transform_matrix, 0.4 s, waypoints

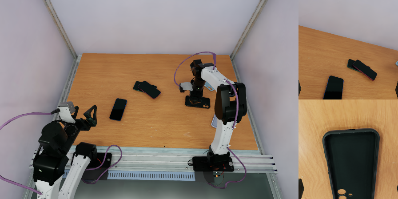R 369 -238 70, 3 -1 -100, 99 -16 3, 92. L 139 280 307, 97 -19 -18, -12 -93 35, 92. Camera -197 4 928, 53 2 -85, 3 -100 0
right matrix: 0.159 0.987 0.031 0.369 0.987 -0.158 -0.012 -0.238 -0.007 0.033 -0.999 0.070; gripper: 0.092
left matrix: 0.230 -0.121 0.966 0.139 0.314 -0.930 -0.191 0.280 0.921 0.347 -0.176 0.307; gripper: 0.092

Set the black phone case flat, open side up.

right matrix: 0.112 0.994 0.005 0.369 0.994 -0.112 0.004 -0.238 0.005 0.004 -1.000 0.019
